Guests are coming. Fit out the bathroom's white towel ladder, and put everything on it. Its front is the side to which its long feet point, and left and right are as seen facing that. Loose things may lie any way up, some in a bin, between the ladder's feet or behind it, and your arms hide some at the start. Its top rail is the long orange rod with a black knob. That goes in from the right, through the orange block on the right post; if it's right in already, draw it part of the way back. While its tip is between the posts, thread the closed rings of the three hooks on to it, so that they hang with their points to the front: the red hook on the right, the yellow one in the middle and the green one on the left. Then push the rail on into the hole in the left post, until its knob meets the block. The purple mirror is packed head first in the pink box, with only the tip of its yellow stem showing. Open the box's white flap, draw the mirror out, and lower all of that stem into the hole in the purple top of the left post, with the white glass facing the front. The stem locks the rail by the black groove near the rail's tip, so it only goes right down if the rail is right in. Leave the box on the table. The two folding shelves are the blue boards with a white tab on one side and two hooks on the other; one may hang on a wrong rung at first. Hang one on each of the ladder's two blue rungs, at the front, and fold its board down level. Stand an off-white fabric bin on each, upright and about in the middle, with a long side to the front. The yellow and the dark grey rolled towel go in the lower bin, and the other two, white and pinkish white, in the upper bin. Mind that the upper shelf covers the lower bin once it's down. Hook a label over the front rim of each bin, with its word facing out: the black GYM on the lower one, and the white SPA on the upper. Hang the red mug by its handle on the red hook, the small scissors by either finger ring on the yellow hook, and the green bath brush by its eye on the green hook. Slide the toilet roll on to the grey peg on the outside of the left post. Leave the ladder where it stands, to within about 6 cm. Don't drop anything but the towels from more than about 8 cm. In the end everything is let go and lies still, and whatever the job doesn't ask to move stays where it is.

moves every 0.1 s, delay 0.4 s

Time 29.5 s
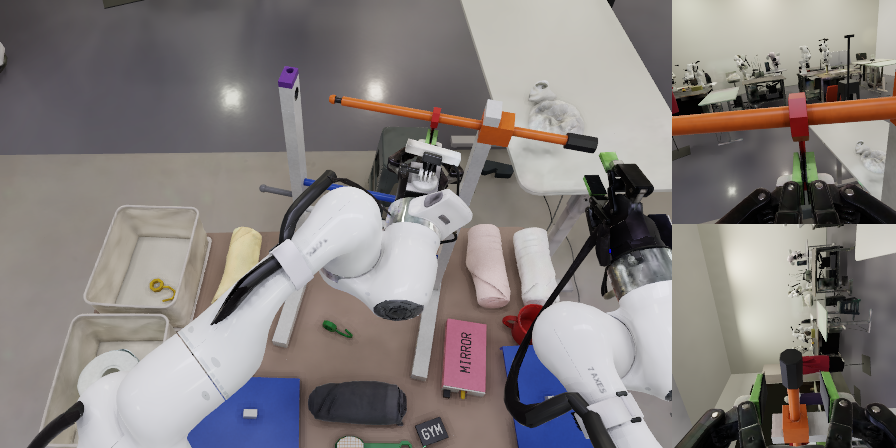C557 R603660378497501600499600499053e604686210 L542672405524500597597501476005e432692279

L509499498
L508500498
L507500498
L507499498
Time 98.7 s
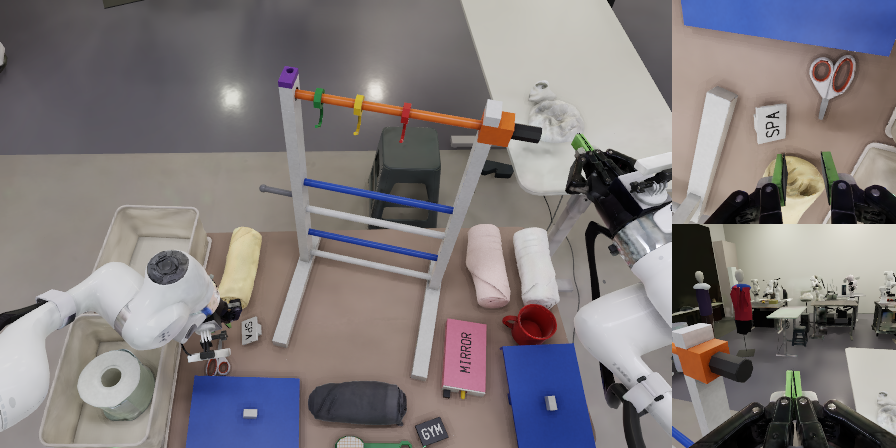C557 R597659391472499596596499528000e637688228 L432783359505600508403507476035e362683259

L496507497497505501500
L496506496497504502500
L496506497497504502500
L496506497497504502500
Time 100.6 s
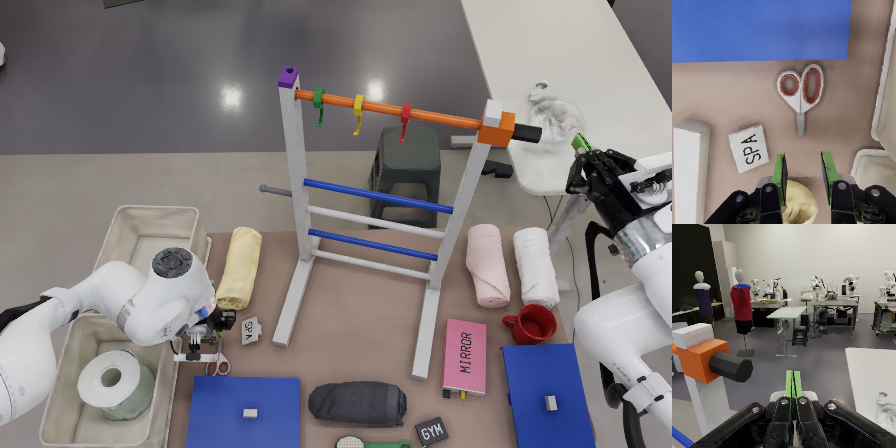C557 R597659391472499596596499528000e637688228 L427790357500600500401500490035e364683263

L500522500
L502513500499501500500
L500509500
L499509501
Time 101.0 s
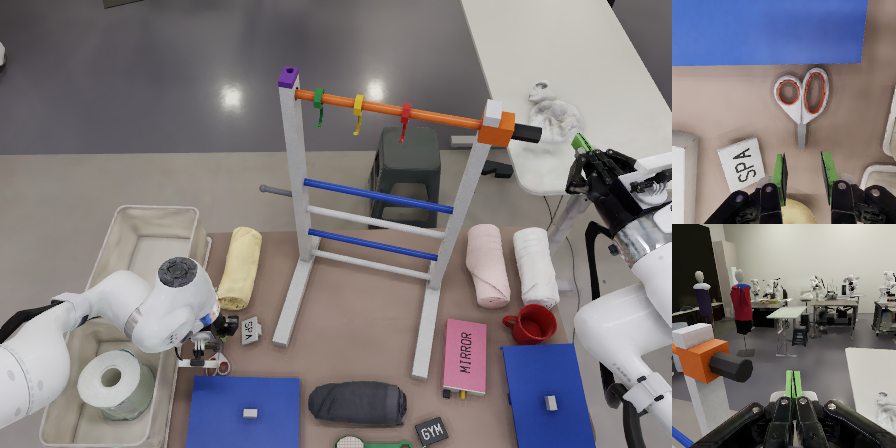C557 R597659391472500596596499528000e637688228 L427799357500600500401500490035e368682266

L500510500
L501509500
L500505500
L500505499
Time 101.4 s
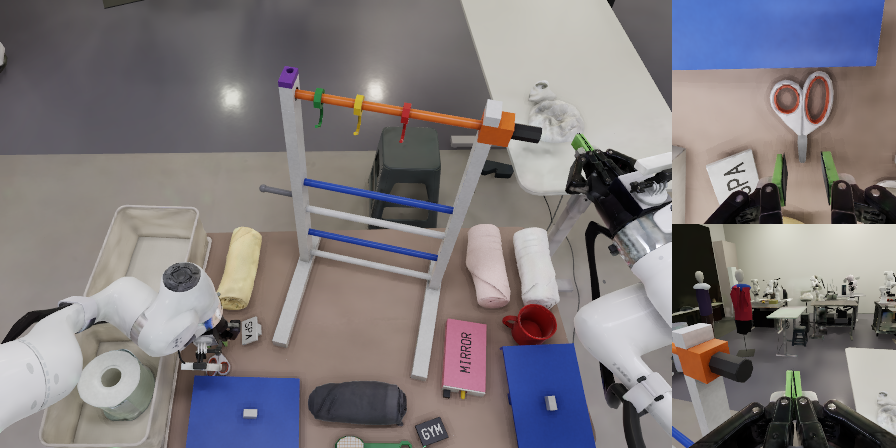C557 R597659391472500596596499528000e637688228 L427805357500600499400500491035e372681268

L500506499
L501508499
L501507500
L500503500
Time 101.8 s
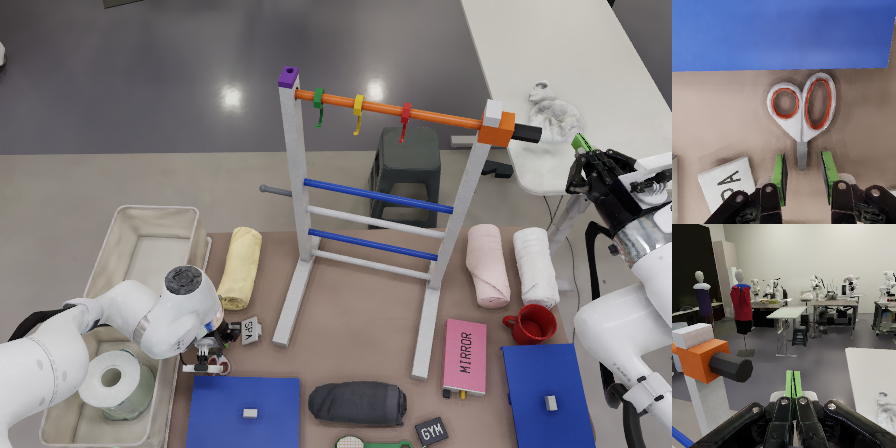C557 R597659391472500596596499528000e637688228 L427808357500600499400500491035e374681270

hold
L500500500500500500466
L500500499500500500466
L500500499500500500469
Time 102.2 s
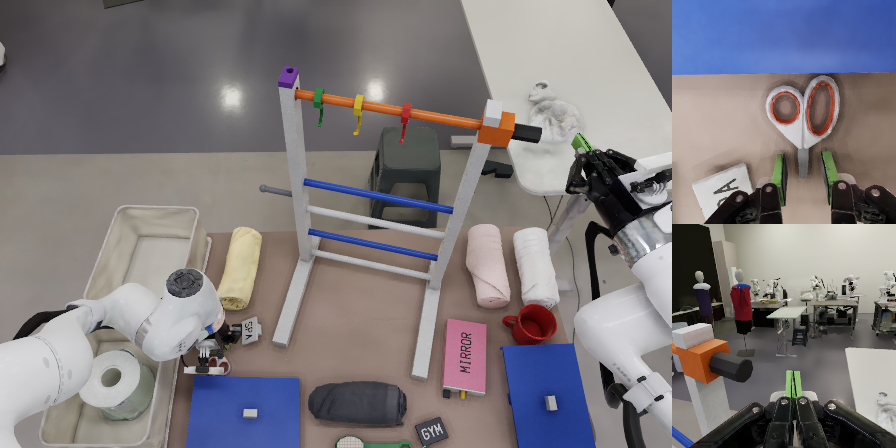C557 R597659391472500596596499528000e637688228 L427810357500600499400500491035e375681271

L500500499500500500478
L500500500500500500487
L500500500500500500492
L500500500500500500492
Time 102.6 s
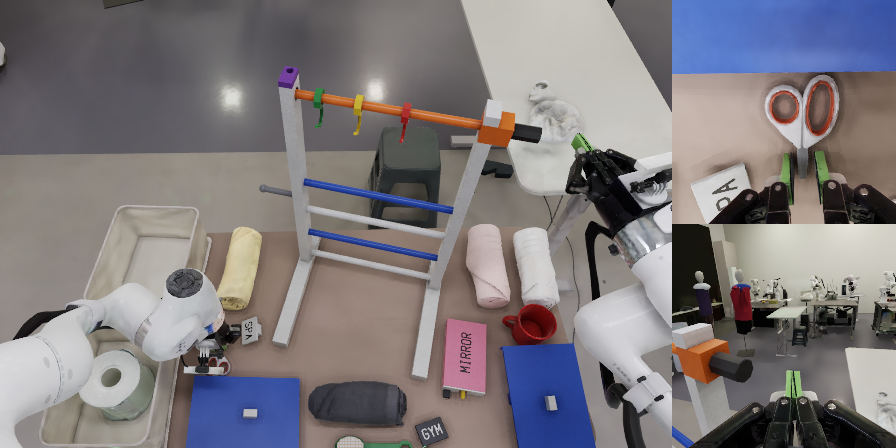C557 R597659391472500596596499528000e637688228 L427810357500600500400500491018e375681271

L500500500500500500492
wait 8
R495515497495501500528 L500489500
R491529493490502500528 L500479500
R488535489488502500525 L499472500
R495518492493501500515 L499484499
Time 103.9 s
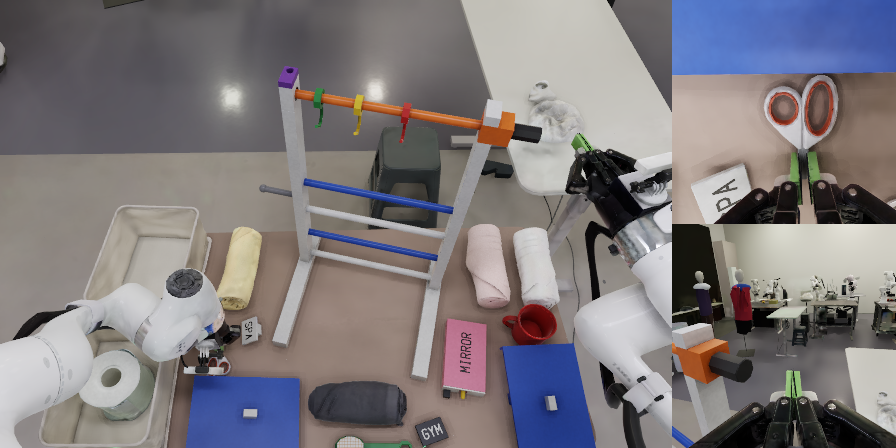C557 R597659391472500596596499528000e637688228 L427810357500600500400500491009e374681271

R494519494493501500505 L503485500501497499492
R492527493491502500500 L507480502502494498492
R488535489488502499500 L509472503502494498492
R495519492493501500500 L503483500500497499492
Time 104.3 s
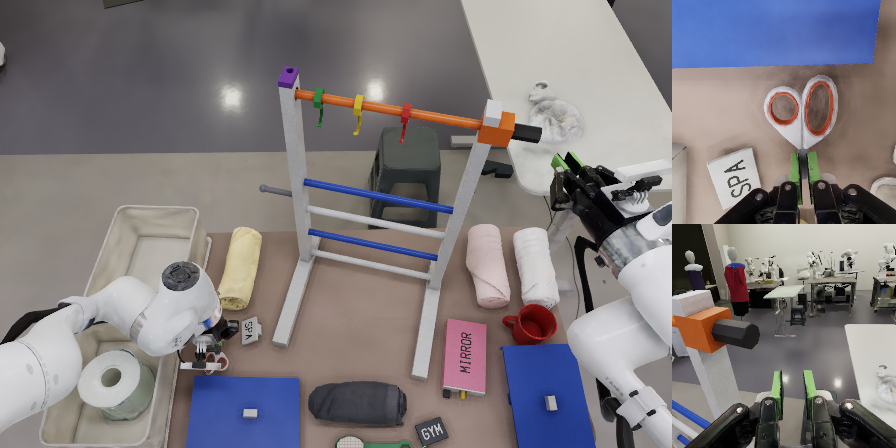C557 R594670388474512596597503526025e635688223 L427803358500600500400500491009e371681267

R495518492494501500500 L508486501501494498492
R492528492491502500500 L513483503503489496492
R488536488488502499500 L516476505503488495492
R494518492494501500500 L508486502501494498492
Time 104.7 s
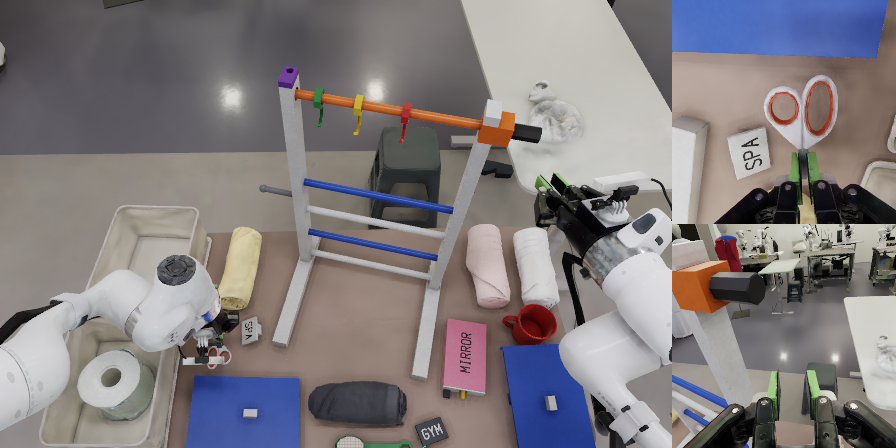C557 R591680385476524594597505523028e633689220 L429794358502600502401502484009e368681264

R495518492494501500500 L508486502501494498492
R493528491491502500500 L512481503503490496492
R489535487489502500500e490500491 L515475505503488495492
R495518491494502500500e491500492 L507487502501494498492
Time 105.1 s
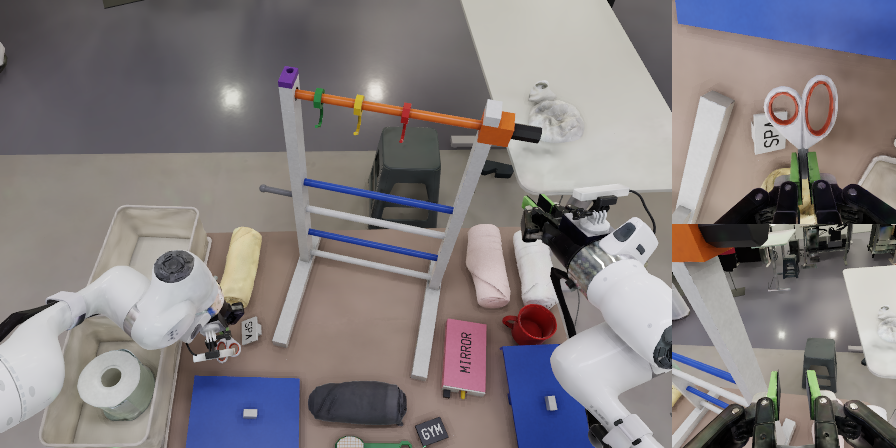C557 R587691382478536591598507520028e633690217 L434787360507600506405508471009e367681262

R496519491494502499500 L508487502501494498492
R493526489491502499500 L513481504502490496492
R489535486489502500500 L516475505503488495492
R494519492494501500500 L508486502502493498492
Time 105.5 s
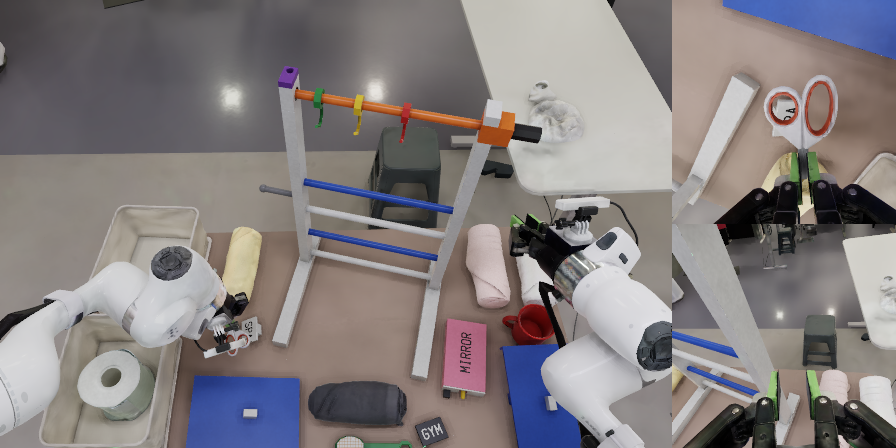C557 R584702378480547586598510517028e631690215 L438780361510599510410514460009e366681260

R496518491494501500500 L507487502502494498492
R494526488492502500500 L511482504502490496492
R490534484490502500500 L515475505503489495492
R494519491494502500500 L509486502501494498492
